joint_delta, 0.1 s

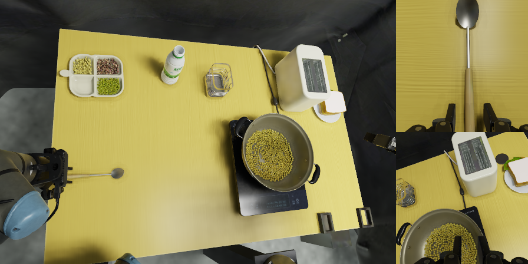R joints -93 -61 -120 -59 97 14, 403 -433 365, 52 7 -85, -22 -95 -21, 21. L joints -49 -95 -136 -53 74 -229, 377 357 32, -1 -38 -93, -100 -1 1, 35. Camera 292 199 874, 24 -28 -93, -7 -96 27

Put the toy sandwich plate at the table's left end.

R382414456632590521498 L504579527407498467501
